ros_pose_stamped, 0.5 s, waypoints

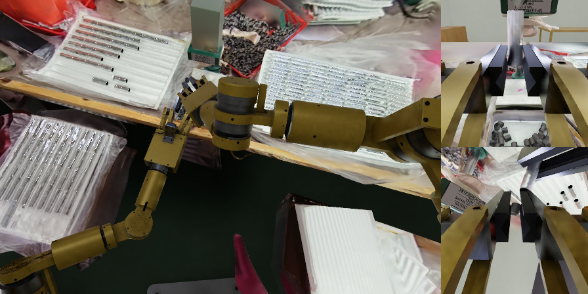R 644 -24 222, 75 18 -64, -45 84 -29, 9. L 648 -12 156, 94 -33 -2, -33 -94 0, 15. Camera 151 -36 915, 40 -7 -91, -8 -100 5
right_pose: {position: {x: 0.6444, y: -0.0237, z: 0.2218}, orientation: {x: -0.277, y: 0.862, z: -0.030, w: 0.423}}
right_gripper: {position: 0.0092}
left_pose: {position: {x: 0.6476, y: -0.0121, z: 0.1562}, orientation: {x: 0.703, y: -0.120, z: 0.691, w: 0.118}}
left_gripper: {position: 0.0155}

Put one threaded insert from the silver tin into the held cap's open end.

right_pose: {position: {x: 0.6414, y: -0.0207, z: 0.2186}, orientation: {x: -0.279, y: 0.862, z: -0.031, w: 0.422}}
right_gripper: {position: 0.0021}
left_pose: {position: {x: 0.6475, y: -0.0122, z: 0.1562}, orientation: {x: 0.708, y: -0.119, z: 0.686, w: 0.120}}
left_gripper: {position: 0.0000}
